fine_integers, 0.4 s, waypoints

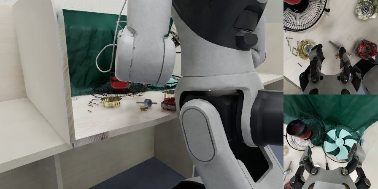R 461 -243 218, 82 13 -56, 17 -99 2, 120. L 288 60 92, 39 -41 -82, -75 -66 -2, 51. Camera -380 590 298, 74 -61 -27, -63 -77 1
46094,-24309,21835,-27133,-2402,-14345,12020,28783,5982,9225,25485,-11608,8068,5061

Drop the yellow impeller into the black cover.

46094,-24309,21835,-27133,-2402,-14345,12020,23040,7453,4971,25072,-12989,6675,5146
